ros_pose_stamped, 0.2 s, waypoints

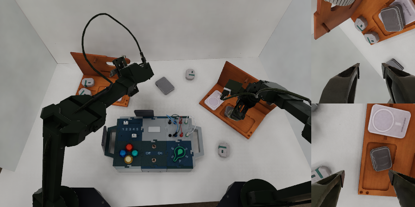R 336 -319 134, 15 9 -98, 79 -61 6, 68. L 461 177 190, 28 69 -67, -68 -35 -65, 31. Camera -3 -1 871, 46 0 -89, -3 -100 -2
right_pose: {position: {x: 0.3356, y: -0.3189, z: 0.1345}, orientation: {x: -0.893, y: -0.442, z: -0.089, w: 0.009}}
right_gripper: {position: 0.0682}
left_pose: {position: {x: 0.4612, y: 0.1772, z: 0.1899}, orientation: {x: -0.821, y: 0.400, z: 0.025, w: 0.406}}
left_gripper: {position: 0.0314}

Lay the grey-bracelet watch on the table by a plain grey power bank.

right_pose: {position: {x: 0.3474, y: -0.3272, z: 0.1284}, orientation: {x: -0.879, y: -0.469, z: -0.081, w: 0.016}}
left_pose: {position: {x: 0.4837, y: 0.1628, z: 0.1927}, orientation: {x: -0.786, y: 0.417, z: 0.010, w: 0.456}}
left_gripper: {position: 0.0254}
